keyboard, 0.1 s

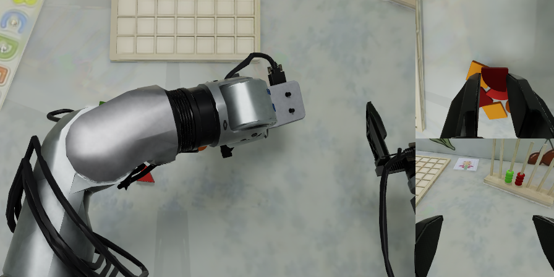R 241 576 117, -16 32 94, 99 1 17, 82. L 23 664 119, -4 98 18, 23 19 -95, 23. Camera 686, 0 99 13, 100 0 0

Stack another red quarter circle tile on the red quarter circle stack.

L> a10 r4 s2 k1 e3 x11
